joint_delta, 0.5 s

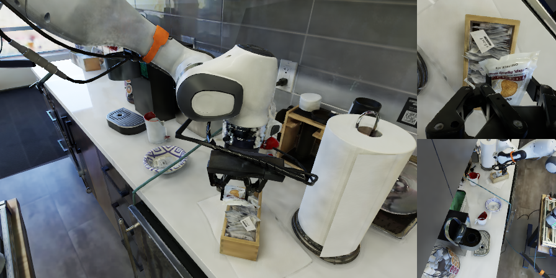R joints -15 23 -14 -104 7 125 -76, 559 -295 110, -4 1 -100, -69 72 3, 53. Camera 248 -577 540, 53 66 -54, 78 -62 1

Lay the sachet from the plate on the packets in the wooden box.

R488535502513517543481461
